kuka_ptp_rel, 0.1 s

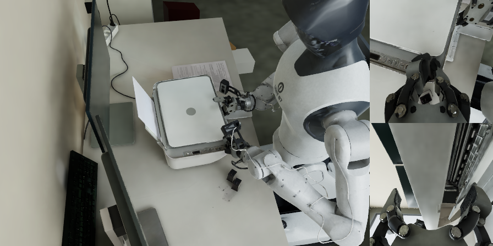R joints -130 -66 75 -119 3 -24 -21, 307 -192 127, 100 9 0, 0 1 -100, 119. L joints 86 -53 -58 -132 57 -21 -47, 282 2 159, 30 -78 -55, -93 -36 0, 0. Camera 552 672 1290, -8 -57 -82, -99 14 0

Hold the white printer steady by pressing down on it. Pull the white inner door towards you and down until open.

R: PTP_REL {A1 -1.08, A2 0.09, A3 0.05, A4 0.04, A5 -0.62, A6 -1.56, A7 -0.31}
R: GRIP(120.2)
